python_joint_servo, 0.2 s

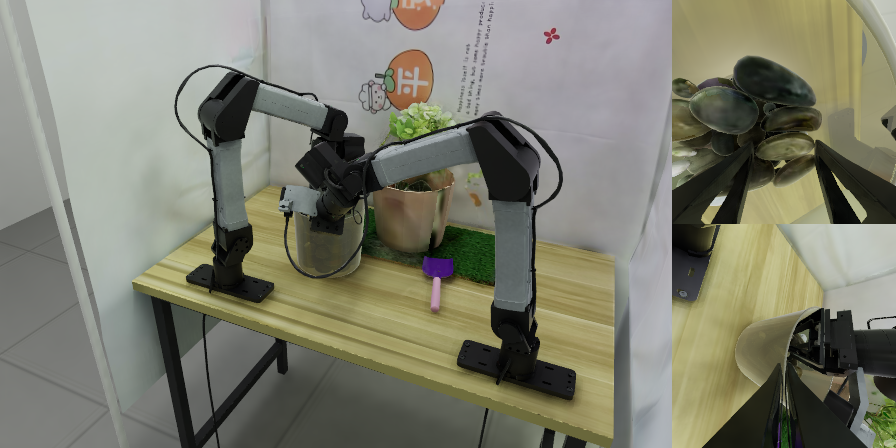R joints 87 99 73 -23 30 -39, 106 136 154, 53 55 -65, 68 18 71, 7. L joints -31 90 67 -80 14 74, 166 167 102, -31 -9 -95, -93 24 28, 63. Camera -784 -325 676, 80 38 -47, 43 -90 0
right.servo_j([1.522, 1.727, 1.277, -0.402, 0.528, -0.681])
right.gripper.move(0.007)
left.servo_j([-0.538, 1.574, 1.164, -1.389, 0.236, 1.289])
left.gripper.move(0.063)

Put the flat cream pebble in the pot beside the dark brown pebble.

right.servo_j([1.521, 1.732, 1.285, -0.422, 0.525, -0.690])
right.gripper.move(0.001)
left.servo_j([-0.553, 1.575, 1.163, -1.385, 0.228, 1.269])
left.gripper.move(0.064)
